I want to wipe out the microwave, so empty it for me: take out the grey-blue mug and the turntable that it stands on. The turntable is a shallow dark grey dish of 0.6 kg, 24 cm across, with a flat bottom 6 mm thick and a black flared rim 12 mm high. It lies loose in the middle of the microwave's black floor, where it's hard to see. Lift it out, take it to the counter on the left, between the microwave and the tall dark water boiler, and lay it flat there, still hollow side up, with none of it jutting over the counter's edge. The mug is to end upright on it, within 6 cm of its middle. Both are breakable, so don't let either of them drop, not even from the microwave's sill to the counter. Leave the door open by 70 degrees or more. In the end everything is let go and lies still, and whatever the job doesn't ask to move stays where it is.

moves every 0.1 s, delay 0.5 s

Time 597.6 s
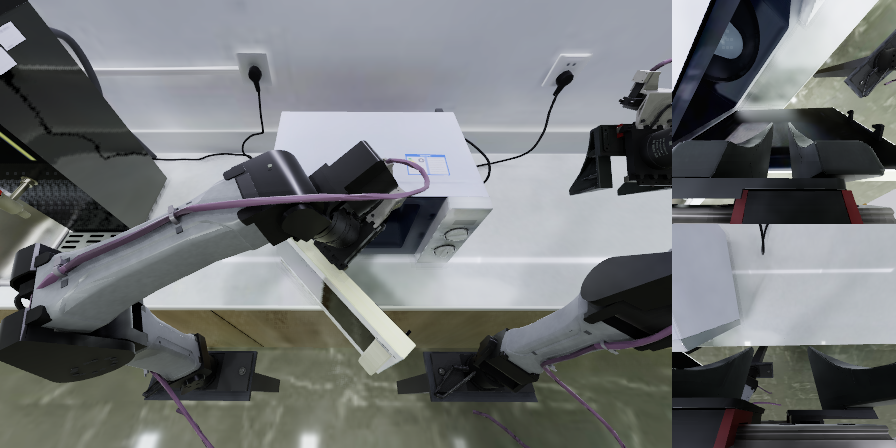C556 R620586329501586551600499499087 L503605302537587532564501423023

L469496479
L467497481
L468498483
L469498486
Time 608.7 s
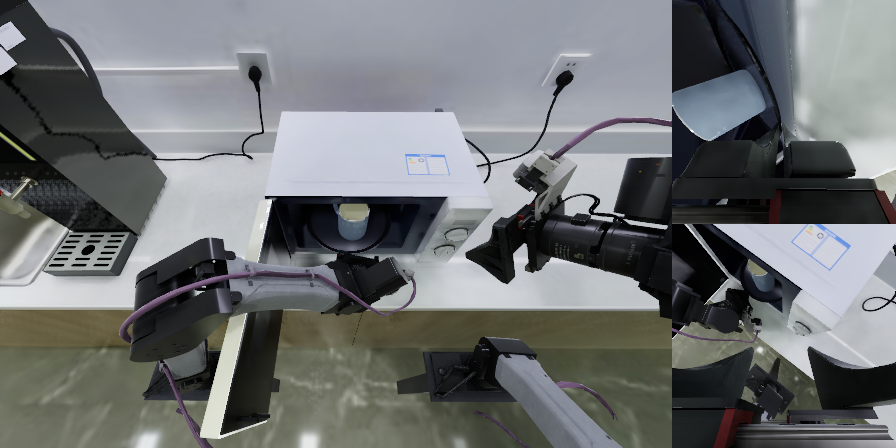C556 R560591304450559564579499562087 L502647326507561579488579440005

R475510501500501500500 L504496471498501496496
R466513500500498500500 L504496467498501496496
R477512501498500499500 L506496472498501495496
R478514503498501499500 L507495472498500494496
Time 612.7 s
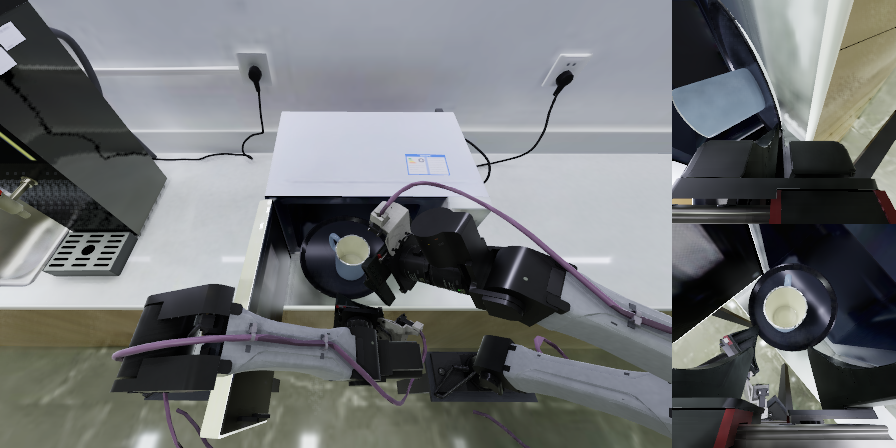C556 R519618304440563549564500577087 L501647298505560580492580441005

L502496501
L502496501
L503496501
L503496501
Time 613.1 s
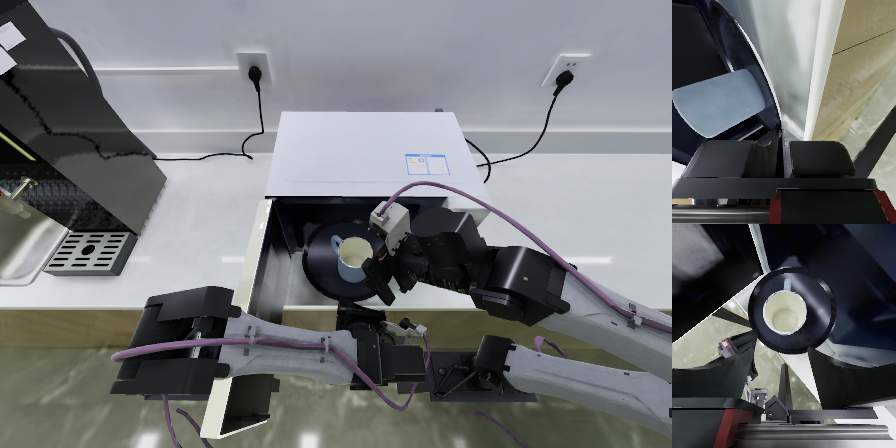C556 R519618304440563549564500577087 L503646296506561579492579439005

R495506507 L502496501
R490512514 L502496501
R488518518 L502496501
R489521518498500498500 L502496501
R491518516 L502496501
R491517514 L502496501
R496511509 L502496501
R497510509 L502496501
R497509509 L502496501
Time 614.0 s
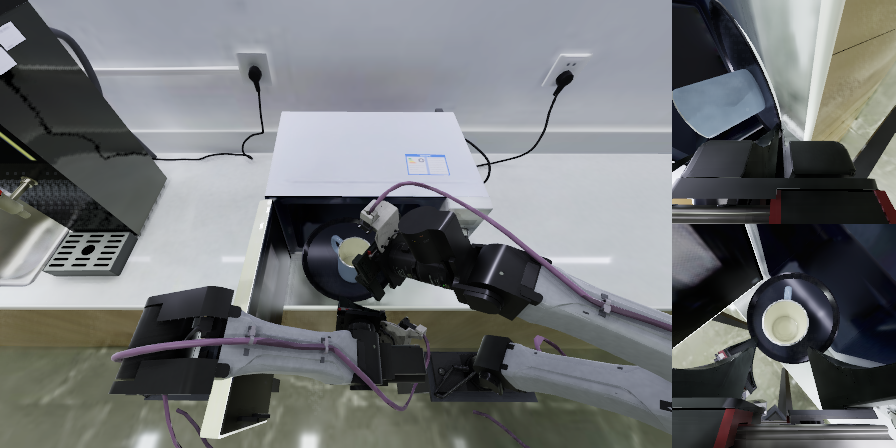C556 R514621308440562550564500577087 L503646296506561579492579439005

R496510510 L502497501
R499509507 L502497501
R499507506 L501497501
R499506506 L501497501
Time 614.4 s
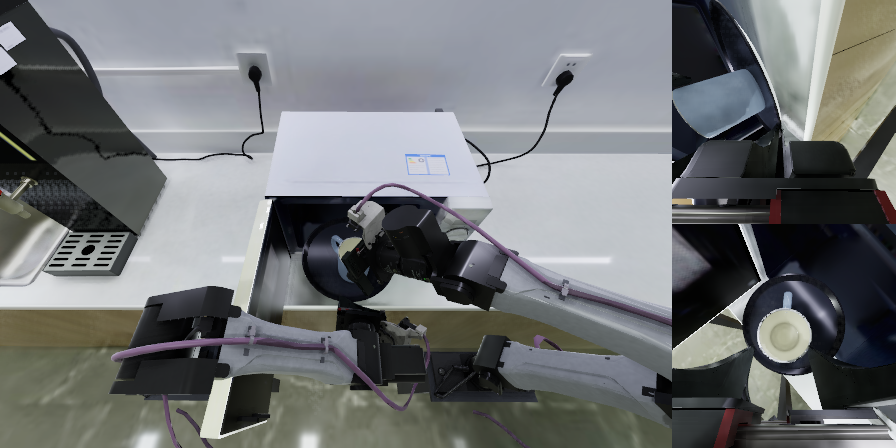C556 R511626311440563549564501577087 L503646296506561579492579439005

R498507507 L501497501
R497508507 L501497501
R497509507 L501497501
R500507505 L501497501
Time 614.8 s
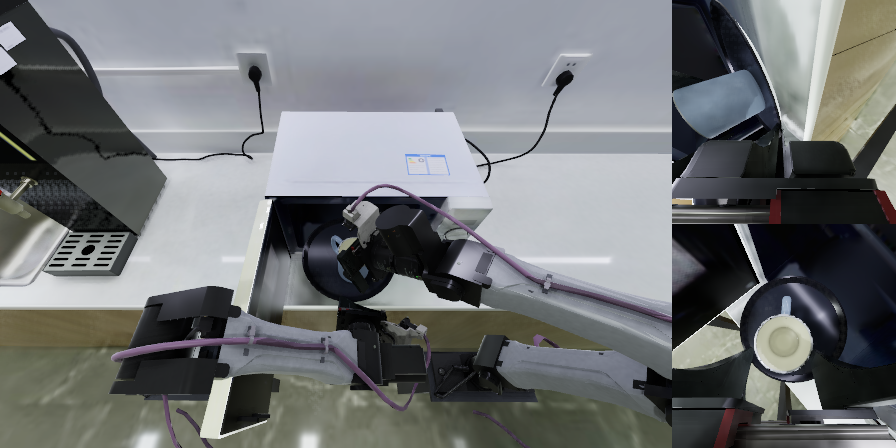C556 R509628313440563550564500577087 L503646296507561579492579439005

R502504503 L501497501
R502502503 L501497501
R502502503 L500497501
R502502503 L500497501
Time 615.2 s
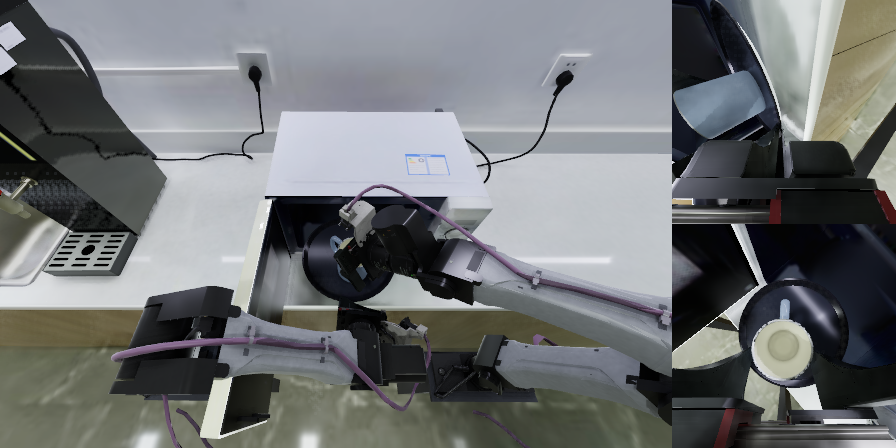C556 R507630314440563550564500577087 L503646296507561579492579439005

R502502503 L500497501
R502502503 L500497501
R502502503 L500497501
R502502503 L500498501
R501501502 L500497501
L500498501
L500498501
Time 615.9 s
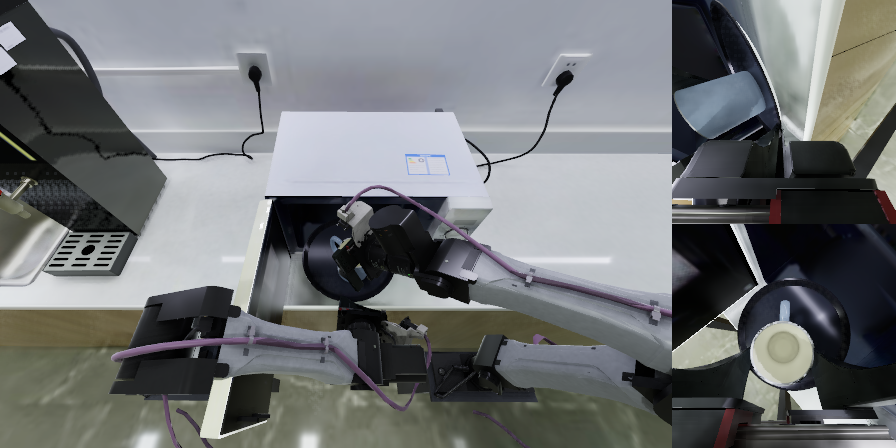C556 R507630315440563550564500577087 L503646296507561579492579439005

L500498501
L500498501
L500498501
L500498501
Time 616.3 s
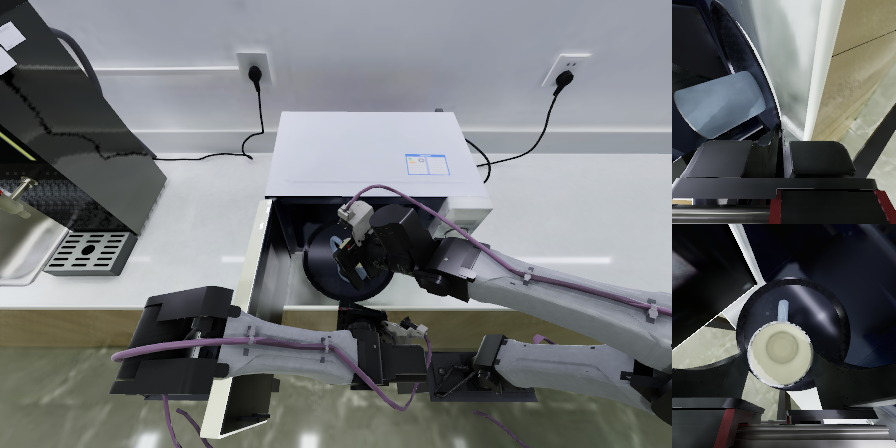C556 R507631315440564549564501577087 L503646296507561579492579439005

L500498501
L500498501
L500498501
L500498501
L500498501
L500498501
L500498501
L500498501
L500498501
R500500500500501500460 L500498501
R501499500500501500460 L500498501
R500499500500500500460 L500498501
R500499499500500500460 L500498501
R500500499500500500460 L500498501
L500498501
L500498501
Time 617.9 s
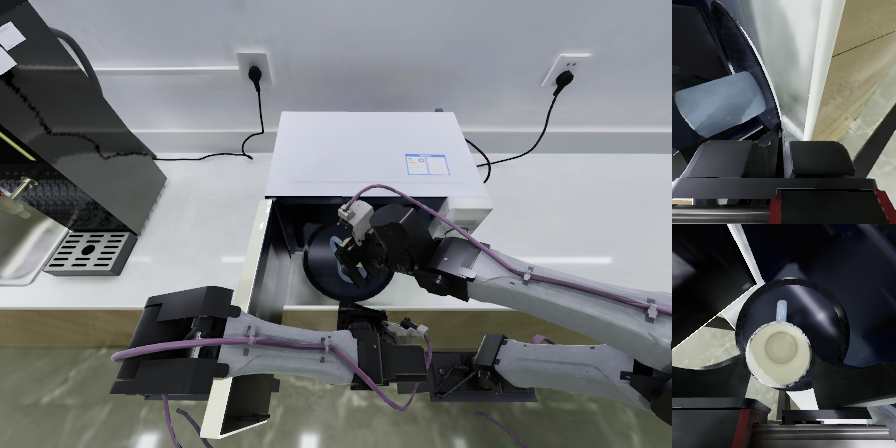C556 R507631315440564549564500577079 L503646296507561579493579439005

R500494498
R500488497
R501475494500502500490
R501463491
R503451489502507502490
R501440488504511505490 L498502501
R500430490507514509490 L497504501
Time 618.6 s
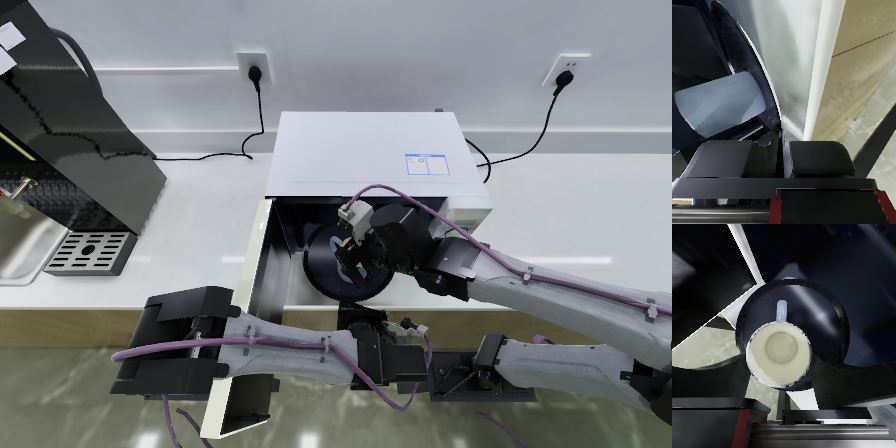C556 R507631315441564549564500577079 L504646296507561579493579439005

R499421496509516512490 L497505500
R502420498509516512490 L497505500
R503424499508516511490 L497505500
R504425501507514510490 L497505500
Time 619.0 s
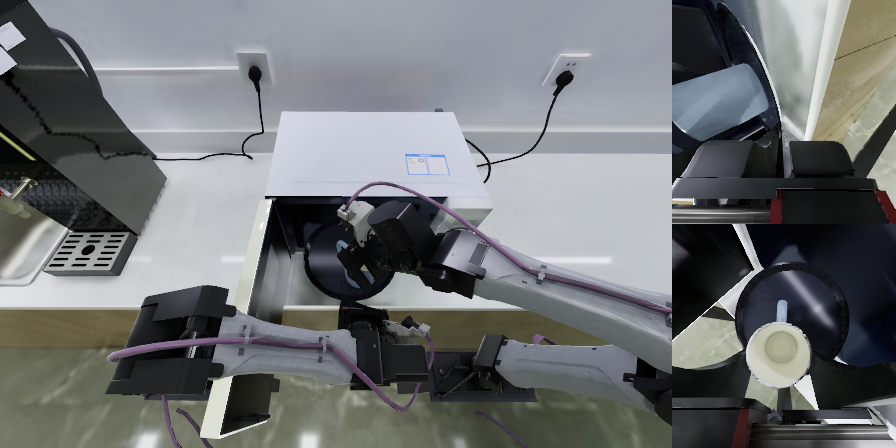C556 R511629311448572546565499576079 L504645296508560579494580440004

R503425504507513510490 L497505500
R502428506507512510490 L497505500
R501433506506510508490 L497505503
R503436506505509507490 L497505506
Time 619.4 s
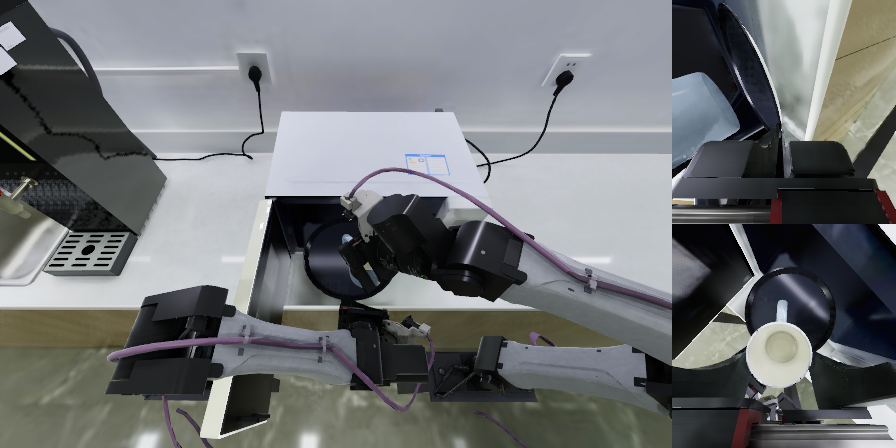C556 R513615307454572553573497568079 L504644296508560579494580440004

R503435506506509507490 L497505509
R503435510506509508490 L497506513
R505437514506509508490 L495506517498500503497
R504448513506508507490 L493507515498500504497
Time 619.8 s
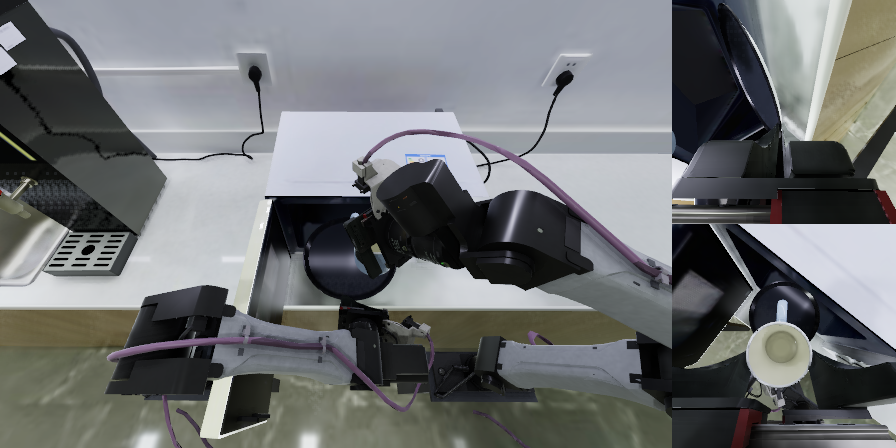C556 R516597307459569559580497560079 L504644296508560579494580440004

R506461525506508506490 L491508515498500504497
R506471535505507505490 L491509516497500504497
R506478531504505504490 L490509513497500504497
R504484530504502503490 L490509513497500504497
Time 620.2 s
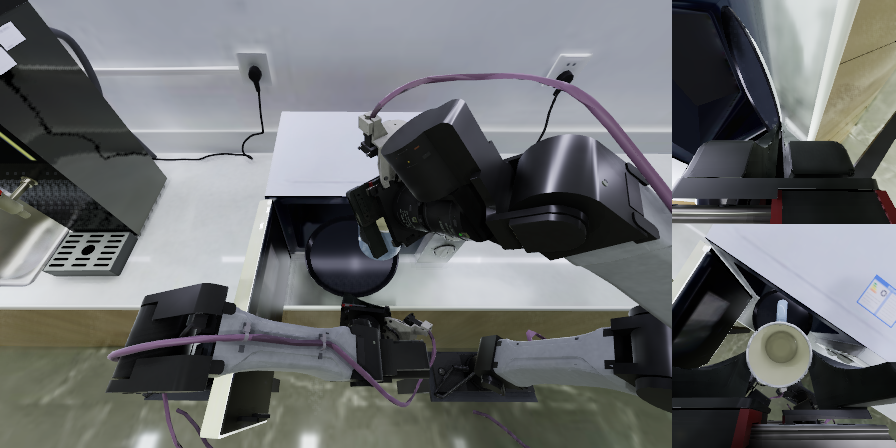C556 R516582309462569562584497555079 L506644299510559580495581441004

R501484531504500504490 L490509514497500504497
R501483531505501505490 L490509513497500503497
R500483534505500504490 L490509509497500504497
R500483532505500504490 L490509504497501504497
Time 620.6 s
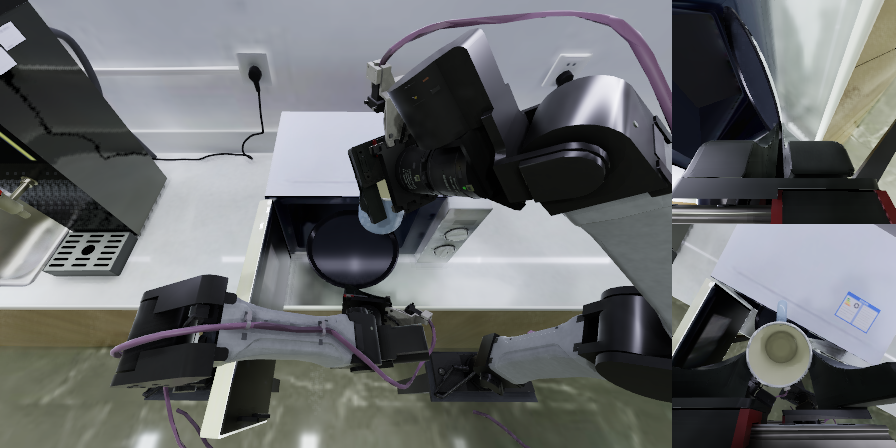C556 R517574317466567566588498547079 L507644303509559580495581442004

R500482532505500504490 L491509501497501503497
R500481520505499504490 L491509501497500503497
R499480516506499505490 L491509501497500503497
R500479514506499505490 L491509501497500503497
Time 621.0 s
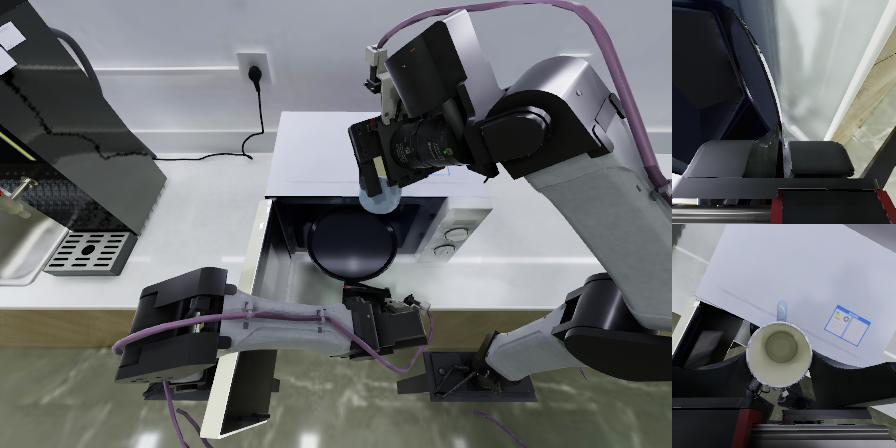C556 R517576329469568566589498545079 L506644308509559581495581442004

R500479515506500505490 L491509501497500503497
R500480514506500504490 L491509501497500503497
R500481511506500504490 L491509501497500503497
R500480509506500504490 L492509501497500502497
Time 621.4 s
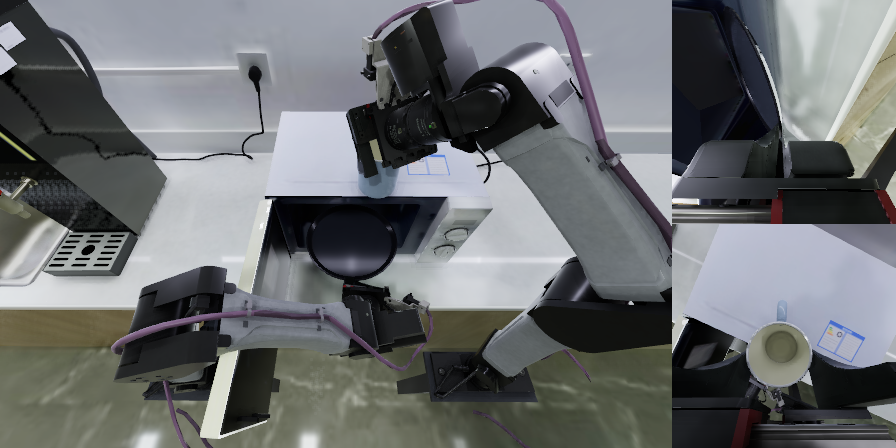C556 R517577338470569566590498543079 L506644308509559581495581442004

R500479509506500504490 L493508500497500502497
R500480510506500504490 L495508499497500501497
R501481509505500504490 L496507499497500501497
R501480505505500504490 L496507499497500501497
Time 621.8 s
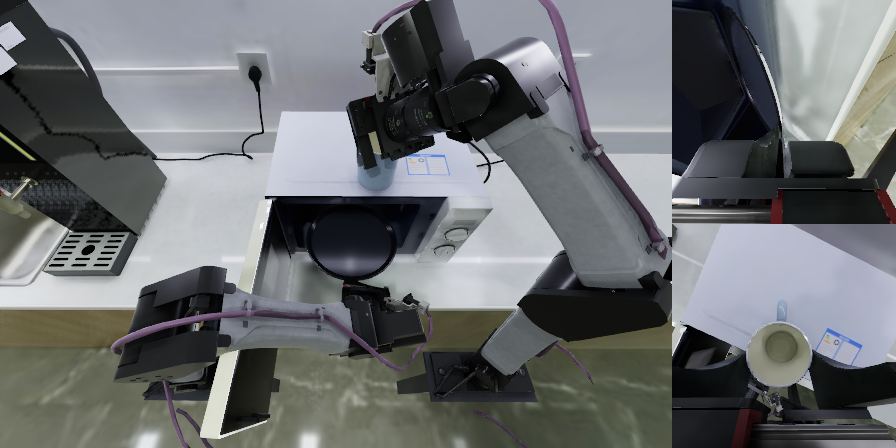C556 R517577343469569566590499543079 L506644308509559581494581442004

R501480502505500503490 L497507498497500501497
R501481499505500503490 L497508498
R501480499505500503490 L497508498
R501480499505500504490 L497508498
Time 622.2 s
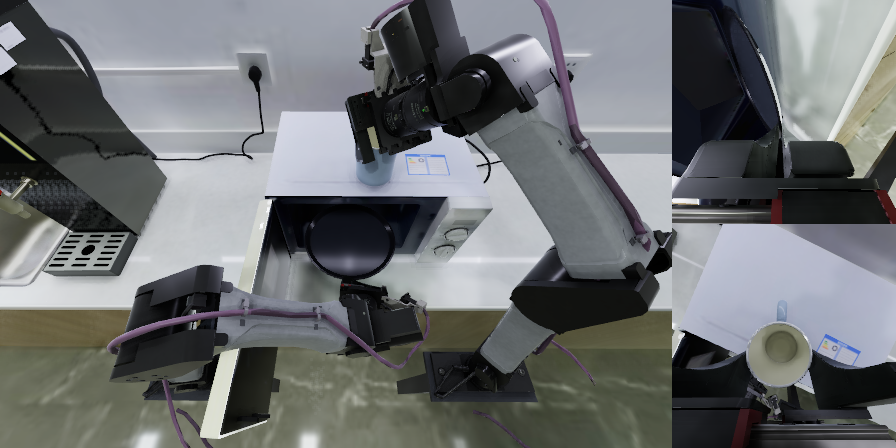C556 R517577346469568566590499543079 L505644309509559580493581442004

R501480499505500504490 L497508498
R502481498505500504490 L497508498
R502481499506500503490 L497507498
R502481499505500503490 L498507498
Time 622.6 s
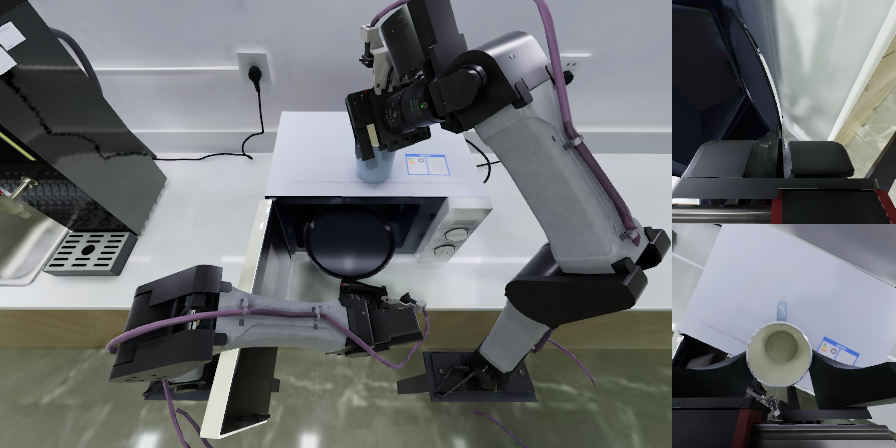C556 R517577348469568566590499543079 L505644309509559580493581442004

R502481499505500503490 L498506498
R502481499506501504490 L499505498
R502481499505501503490 L499505498
R502482498505501503490 L499505498
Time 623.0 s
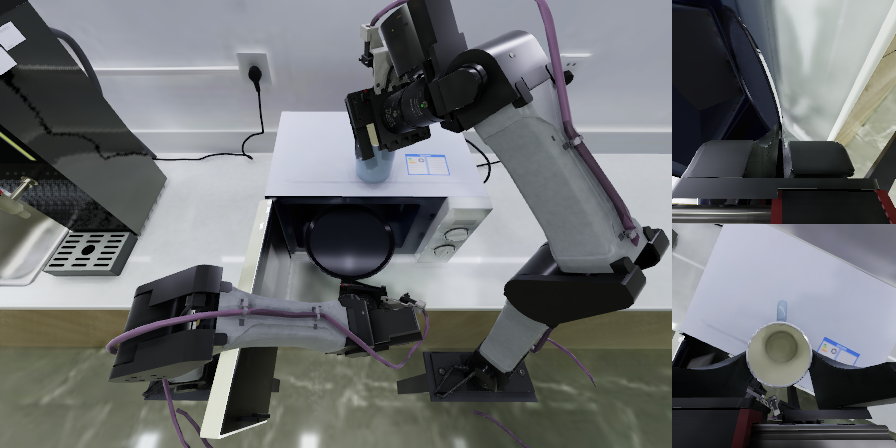C556 R516577348469568566590499543079 L505644309508559580493581441004

R503482498505501503490 L499505498
R502481498505501503490 L499505498
R502482498505501503490 L499505498
R502481499505501503490 L499505498
R502481499505501503490 L500505498
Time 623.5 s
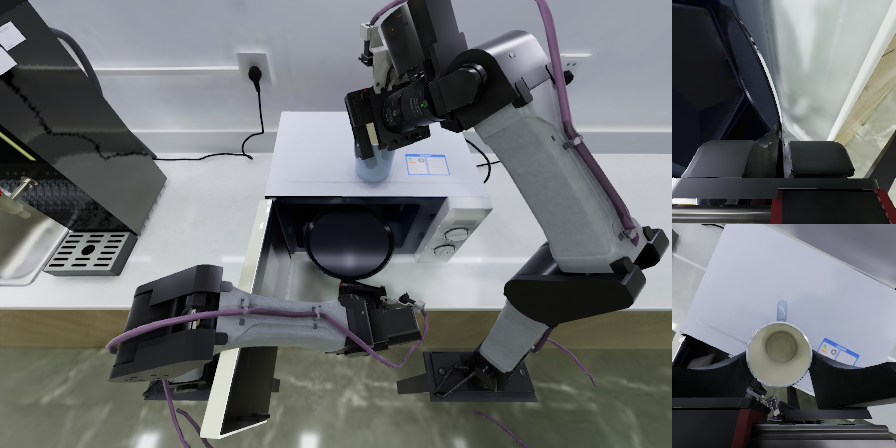C556 R516577348469568566590499543079 L504645309508559580493580441004

R502481499505501504490 L500504498
R502481499505501504490 L500503498
R502482498505501503490 L501503498
R502482498505500503490 L501503498
R502481498505501503490 L501503498
R502481498505501503490 L501503498
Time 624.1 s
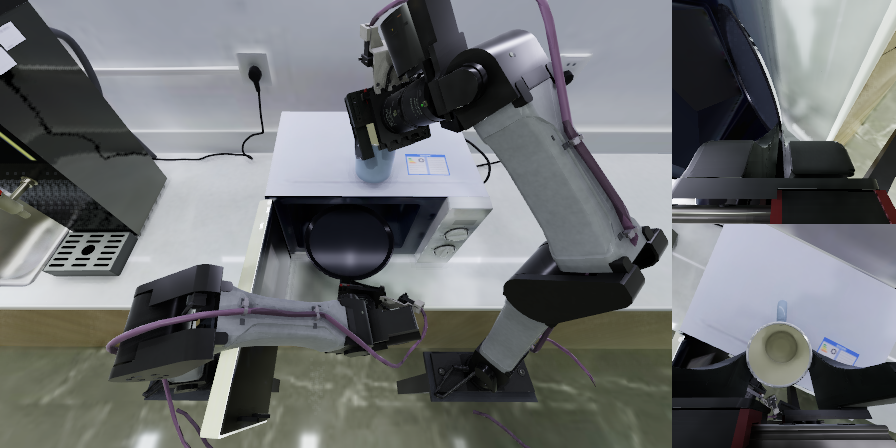C556 R516577348469568566590499543079 L504645309508560580492580441004

R502481499505501504490 L501503498
R502481499506501504490 L501503498
R502481499506501503490 L501503498
R502482498505501503490 L501503498
R503483497505501503490 L500502499
R503483497505501503490 L500502499
R503487497505501503490 L500503499500500500540
R503491497505501503490 L500504499500500500540
R505492495504501503490 L501502501502500501540
R508495492503501502490 L501501501502500501518
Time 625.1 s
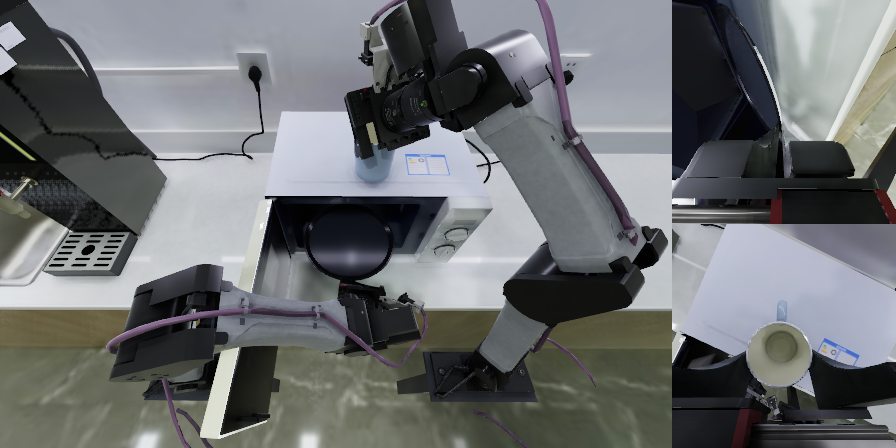C556 R516577348469568567590499543079 L504645309508560580493580440004

R507499492 L500503504505500501511
R506503493 L499504507508499501500
R506503494 L496506514514499501500
R505503494 L493506520520498502500
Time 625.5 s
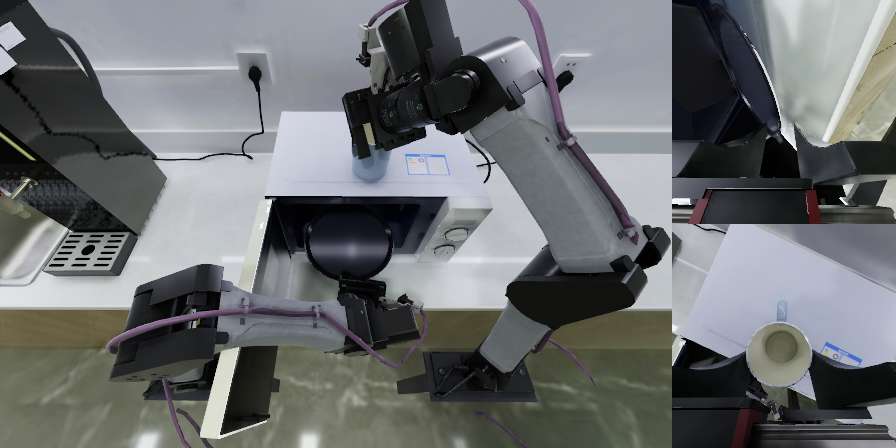C556 R515577350468566568590500543079 L504647308508562578493578438045

R505503495 L489504518518498506500
R505503495 L488502519517498509500
R505503495 L493499519515498507500
R505503495 L493498519514498507500
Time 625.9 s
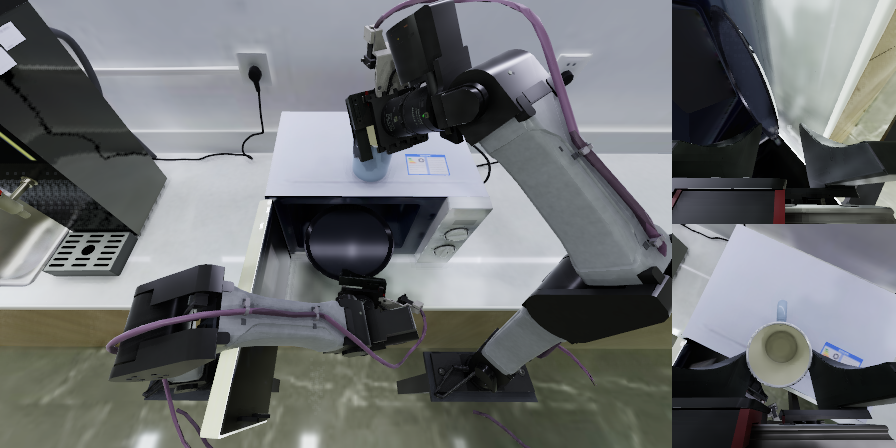C556 R515577349466563570590501544079 L505648308511561578496579439059

R505503495 L492499513511498509500
R504503496 L492499511509499509500
R503503497 L495499510509499507500
R502503498 L495499512508499507500
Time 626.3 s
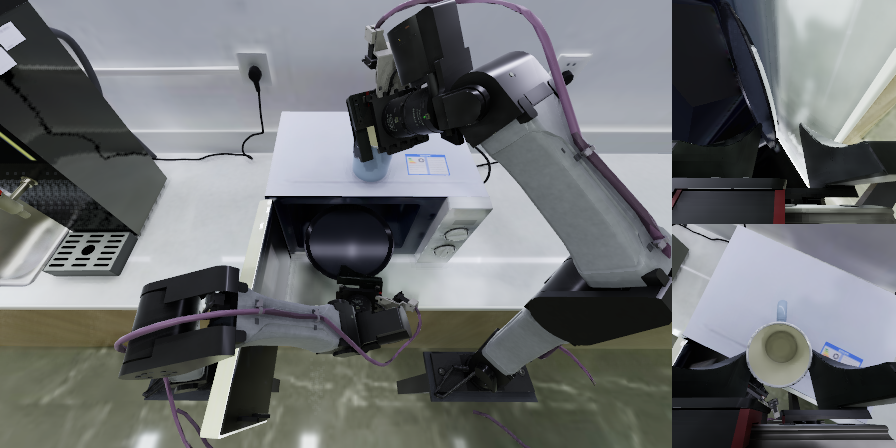C556 R516577349466562570590501544079 L504650313512551585501586449059

R502503498 L494500512508498508500
R502503498 L494501512508498508500
R502503498 L494501508507498507500
R502503498 L494501505506499507500
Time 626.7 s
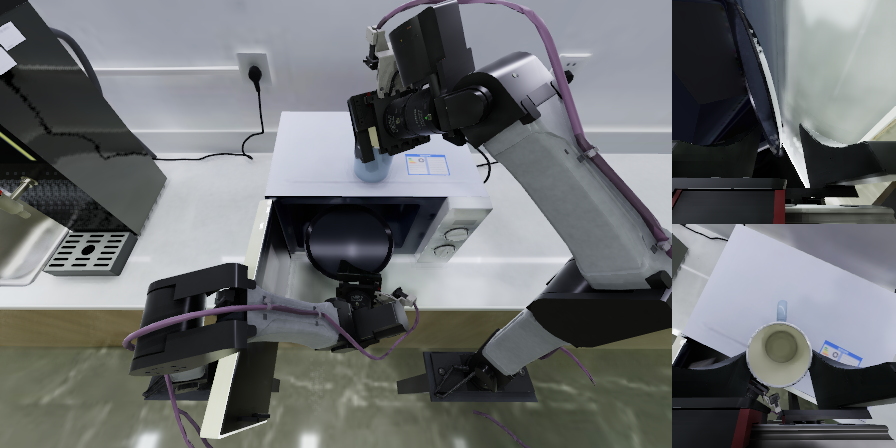C556 R516577348466562570590501543079 L504650316511545588501589454059

R501503499 L495500503505499507500
R501503499 L495500503505498506500
R501503499 L495500503505498506500
R501503499 L495500503505498505500
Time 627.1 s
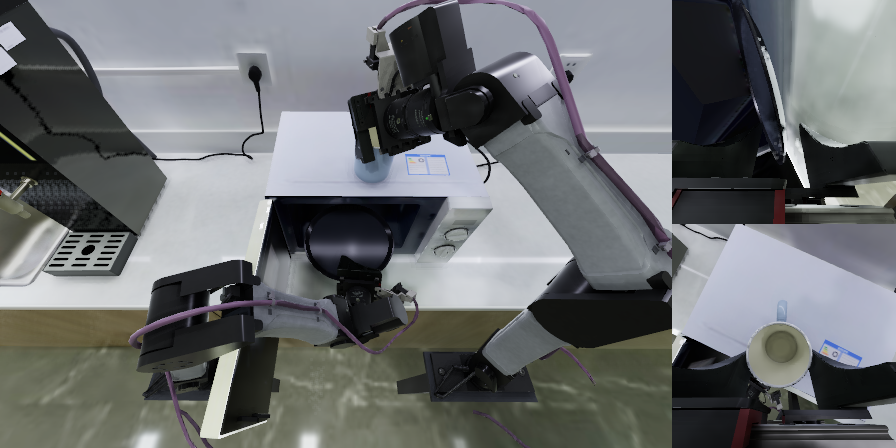C556 R516577348466563570590500543079 L504650319511542590500590457059

R501503499 L495500503505498505500
R501502499 L495500503505498505500
R501503499 L495501502505498505500
R501502499 L494501503505498505500
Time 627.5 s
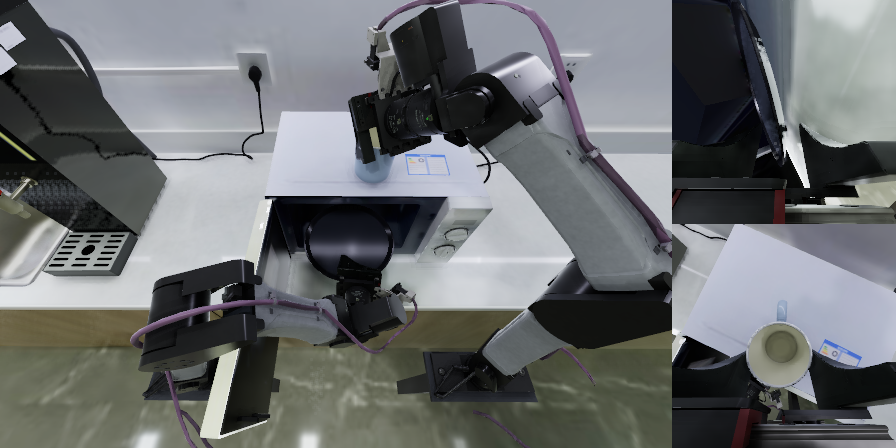C556 R517577348466563570590500543079 L504650320511542590499591458059

R501502499 L494500502505498505500
R500502499 L495500502505498505500
R500502499 L495500503505497505500
R500503500 L495500503505497505500
R500502499 L495500503505498505500
R500502499 L496499502505498505500
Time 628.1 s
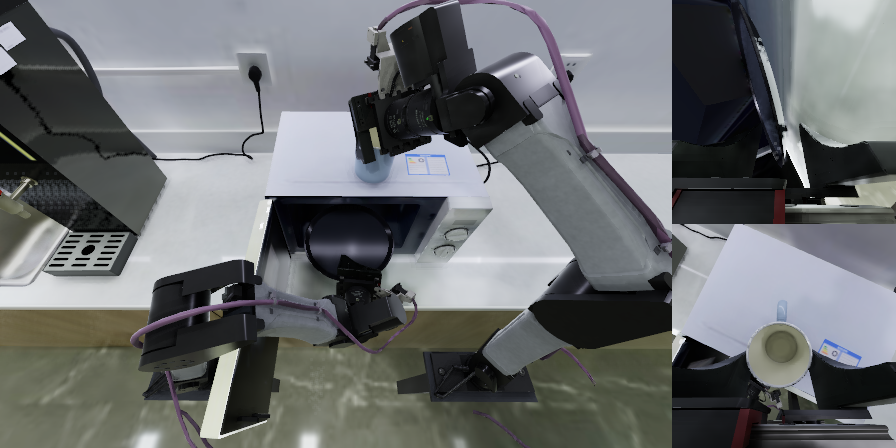C556 R517577348466563570590500543079 L504650320511542590499591458059

R500502500 L495499502504498505500
R500502500 L496499502504498505500
R500502500 L496499502505498505500
R500502499 L497499503505498504500
R500502500 L496499503505498504500
R500502500 L496499503505498504500
R500502500 L496499502505498504500
R500502500 L496499502504497504500
R500502500 L496499502504497504500
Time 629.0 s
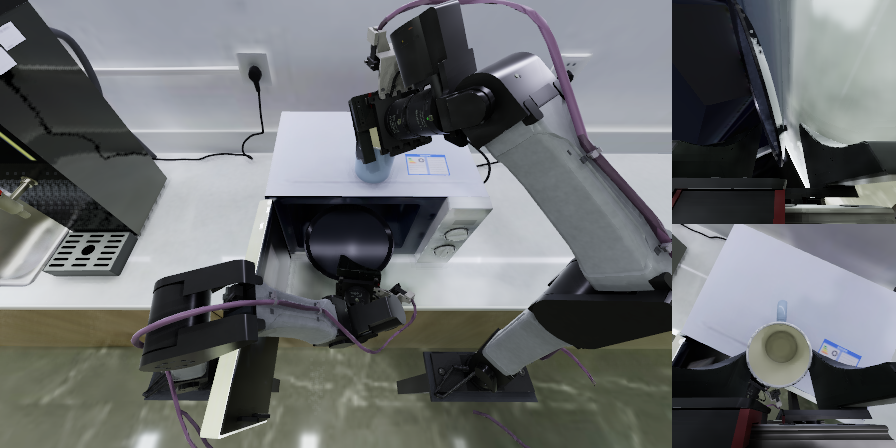C556 R517577348466563570590500543079 L504651320511542590498591458059

R500502500 L496499503505497504500
R500502500 L498498503505498502500
R500502499 L498498503505498503500
R500502500 L497499503505498503500
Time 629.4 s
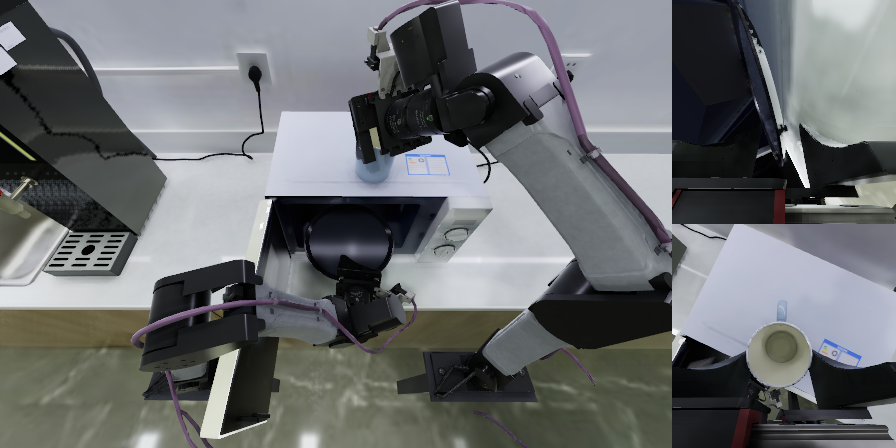C556 R517577348466563570590500543079 L504650320511542590498591458059

R500502500 L496499503505498504500
R500502500 L496499503505498504500
R500502500 L495499502504497505500
R500502500 L495500502504497505500
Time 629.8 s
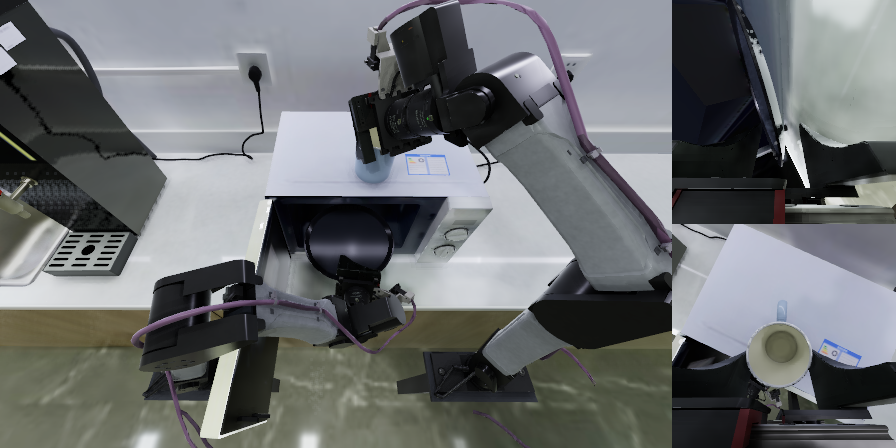C556 R517577348466563570590500543079 L503651320511542590497591458059

R500502500 L497499502505498504500
R500502500 L499498503505498502500
R500502500 L498498503505498502500
R500502500 L497499503505498503500
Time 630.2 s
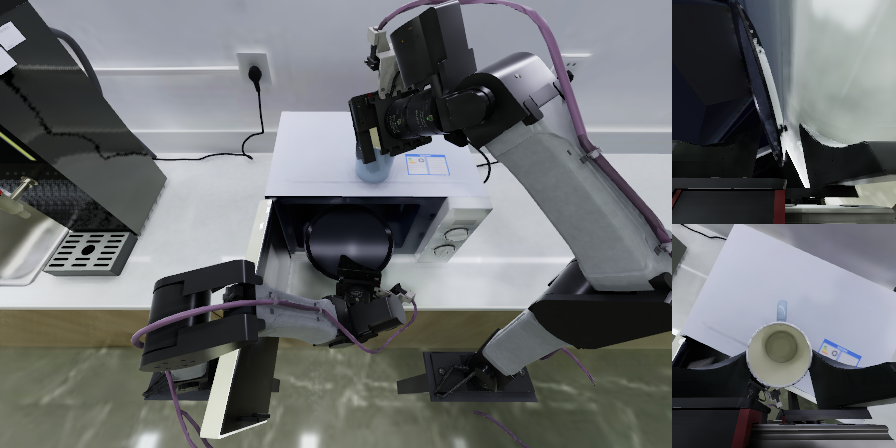C556 R517577348466563570590500543079 L504650320511542590498591458059

R500502500 L497499503505498504500
R500502499 L496500502504498504500
R500502500 L495500502504497505500
R500502500 L495500502504497504500
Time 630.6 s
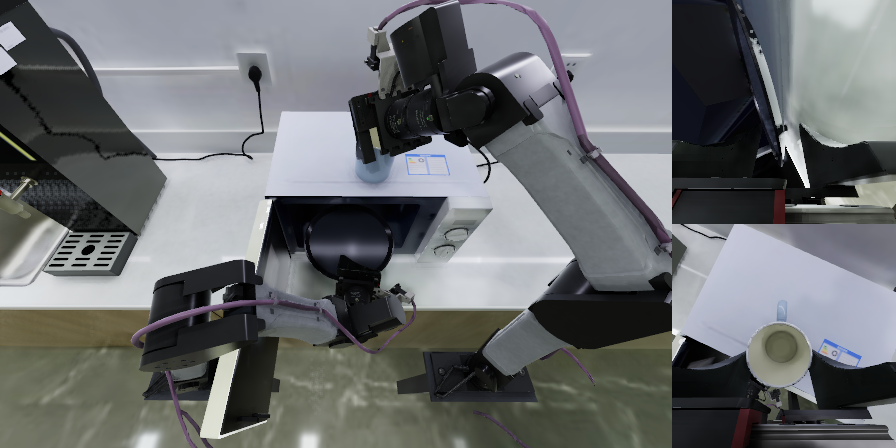C556 R517577348466563570590500543079 L503651320511542590497591458059

R500502500 L497499503505498503500
R500502500 L498498503505498503500
R500502500499500499514 L497497503505498503460
R500502500499500499509 L496496502504497504460
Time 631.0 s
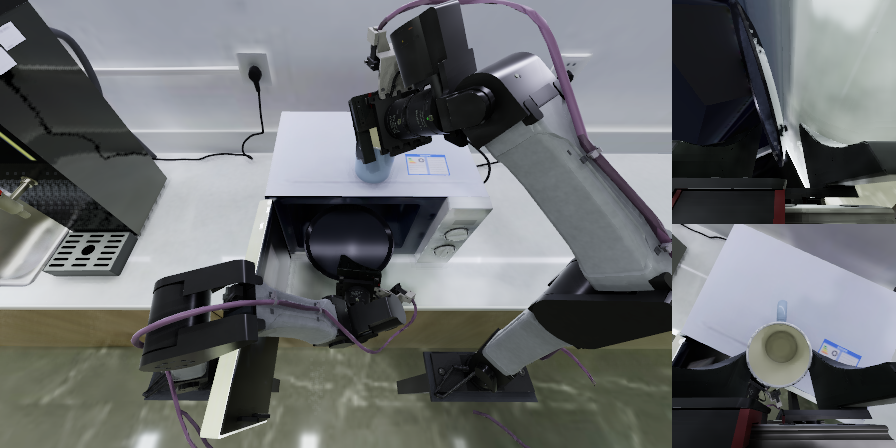C556 R517577348466563570590500543079 L504650320511542590498591458059

R500502500499500499508 L496494502504497504460
R497496504 L497496501503498503477
R500488498 L499496501502499502479
R502480491 L500495501501499501479
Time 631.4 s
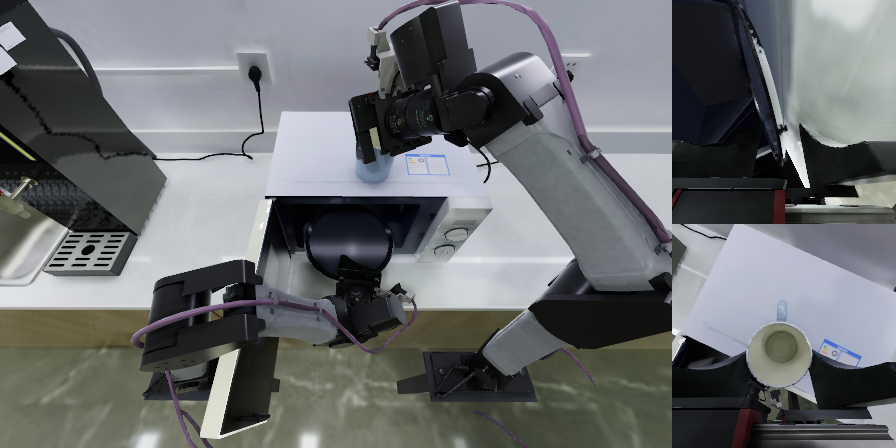C556 R517577348466563570590500543079 L504650320511541590498591458051

R504469485504500503500 L501483500502499501479
R504458483507500505500 L504471499
R506458475508500506500 L505459500505498498490
R507456469510500507500 L506451500508497496481
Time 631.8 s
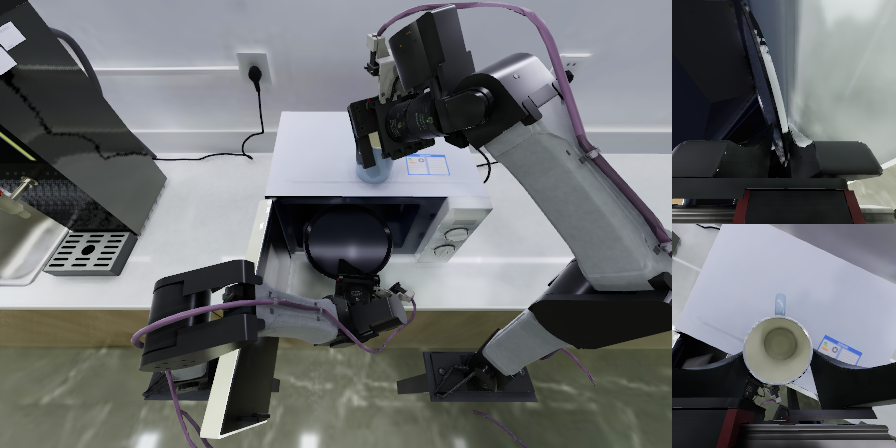C556 R518579346468566568590499543086 L503649320508539592496592461022

R507459472510500508500 L506455500508497496483
R514462473509501508500 L503453499510496497487
R519469474508501506500 L501450497511496499490
R516477478506501505500 L501453496511496499493
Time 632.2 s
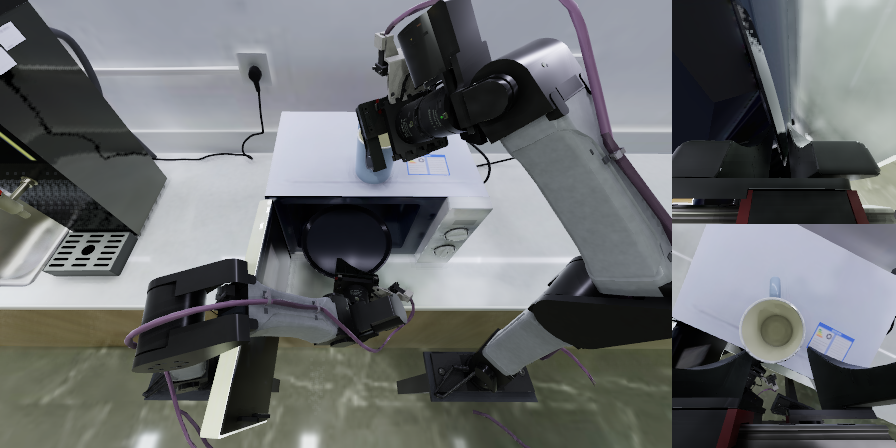C556 R522576341471569566591497542086 L501646320506540591492592461019

R522487484504501504500 L503449488512497496493
R529496489503502503500 L505443481513498494493
R534500492502502503500 L506437476515499492493
R536498494503502503500 L508432475516499488493
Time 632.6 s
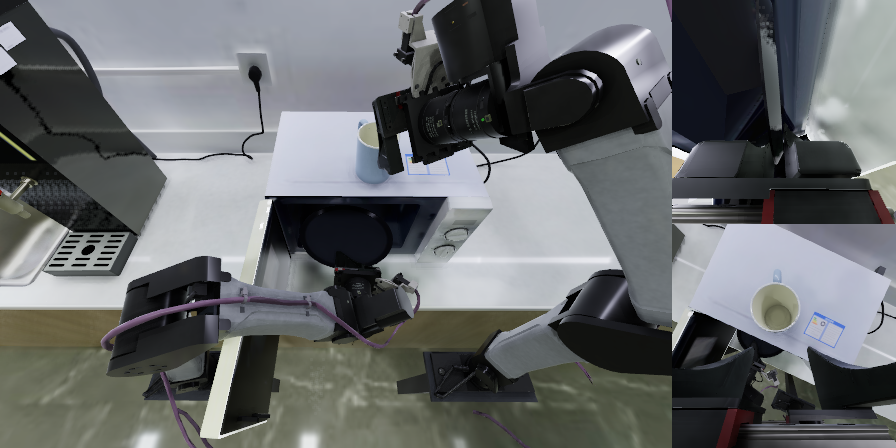C556 R527568332469564570591498542086 L500636321503536593493593464008

R535497493504500504500 L507426475518499486493
R534499493504499503500 L506423476520498485493
R519495495504497503500 L506429486520496485493
R518495496504496503500 L505428486521497484493
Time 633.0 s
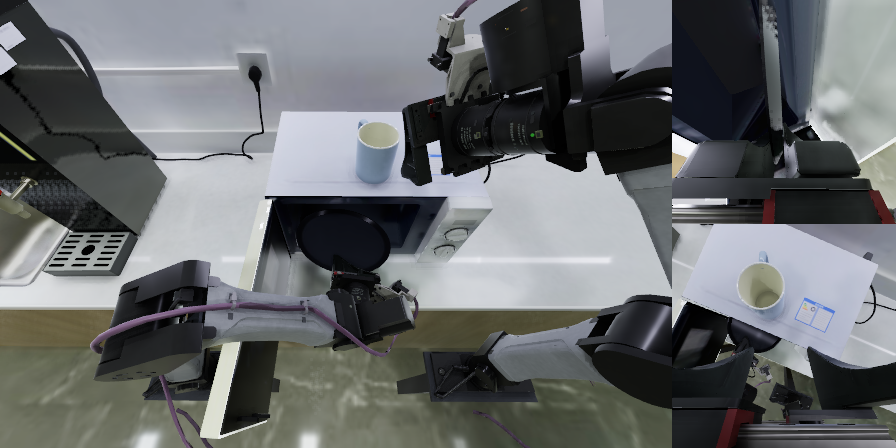C556 R536568327472564571592498539086 L499633316502538592484591462008

R522498497504497502500 L504425483522498485493
R517497498504497502500 L503429487523498486493
R517495497505496502500 L507426486523499483493
R522496497505497502500 L504422485522501484493
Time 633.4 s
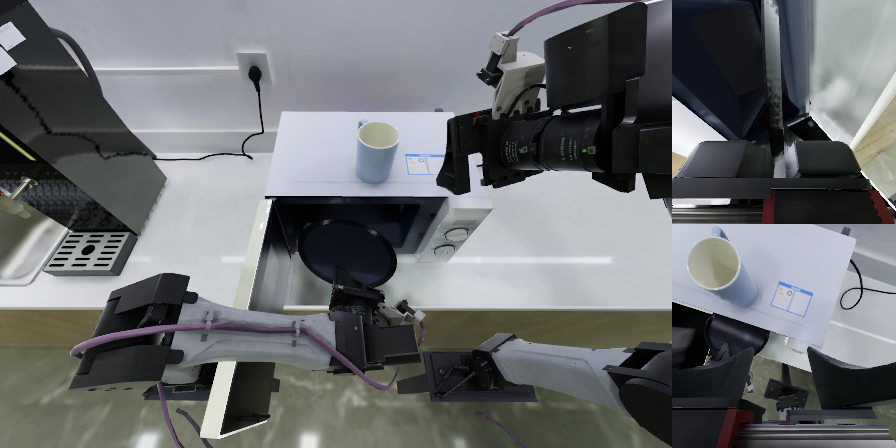C556 R551571325477565572595499531086 L501627306508541591481590461008

R516495498505497502500 L504427489522500484493
R517495498505495501500 L504425487522502483493
R522497498505495501500 L503422485522504484493
R516496499505495501500 L503427490521503485493
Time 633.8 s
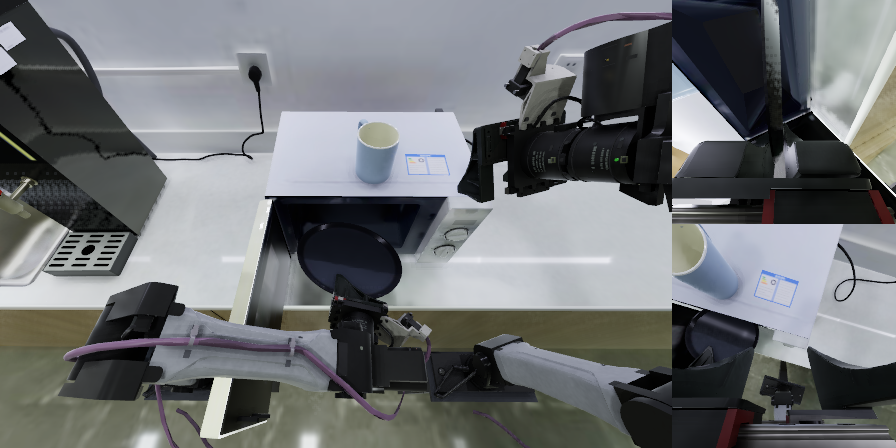C556 R560574323479566572596500529086 L501622299510540591481591462008

R516497498505494501500 L502422489520505484493
R521498496505495501500 L498418487520506485493
R516496498505495500500 L498424491520504487493
R516496498505494500500 L498422489520505486493
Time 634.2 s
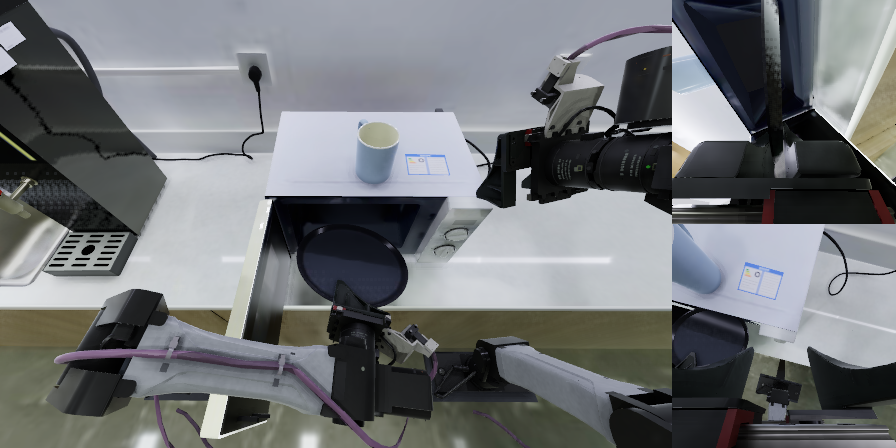C556 R570577322481566572597501525086 L501616294514539591481591464008

R507494500505493500500 L497419488519507486493
R502493502505494500500 L497426492519506486493
R495491504506493500500 L494419491518507485493
R495491504505495500500 L495428497519503487493
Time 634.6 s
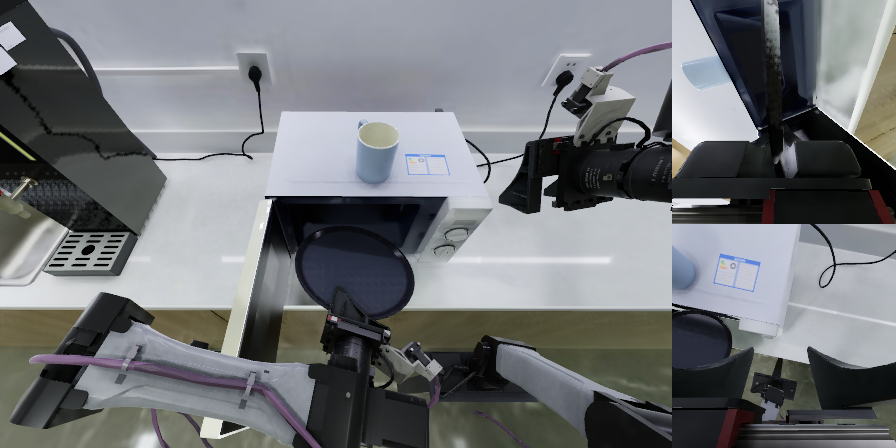C556 R580580321483567573598502521086 L501609288522538590481592466008

R496491504505496500500 L494429496519503488493
R496490504505496500500 L489424499518503488493
R496491504505497500500 L489428502518502487493
R497491504505497500500 L485420504517502485493
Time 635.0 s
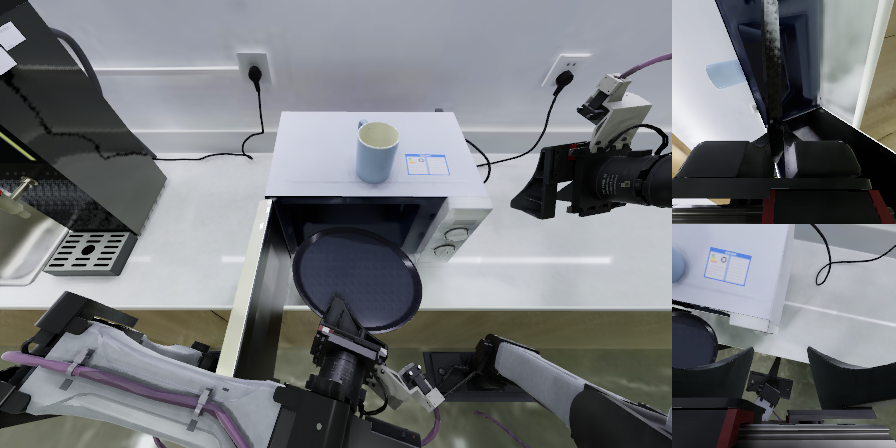C556 R584580319482566573597502522086 L500601282531538587480592467008

R497491504505497500500 L487428506517500486493
R497489504505497499500 L488431505518500487493
R497489504505497499500 L482428509518499488493
R497489504505497499500 L474421513518499489493
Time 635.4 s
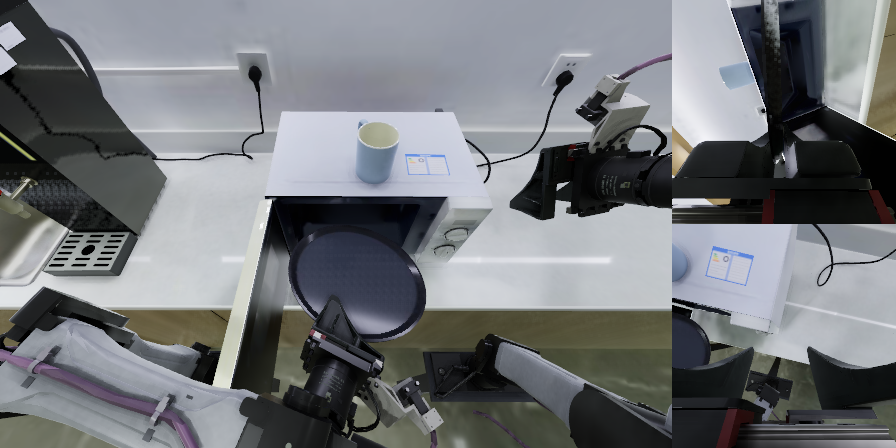C556 R583581320481566572597502523086 L498595279536537585477592469008

R497489504505497499500 L478426513517498486493
R497489504505497499500 L478427514516498485493
R497489504505497500500 L472433518517496488493
R498490504505498500500 L464435524517495490493
